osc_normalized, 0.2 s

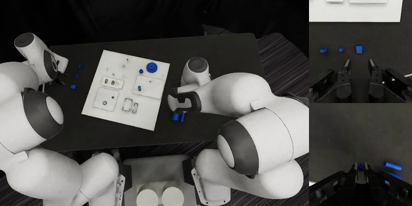R 362 -170 70, 0 0 -100, -100 2 0, 11. L 490 425 111, -1 0 -100, -95 31 1, 38. Camera 20 7 1091, 30 -2 -95, -9 -100 -1

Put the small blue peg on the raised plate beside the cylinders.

[0.000, 0.001, -0.047, 0.000, 0.000, 0.000, 1.00, 0.000, 0.000, 0.000, -0.004, 0.003, 0.000, 0.10]
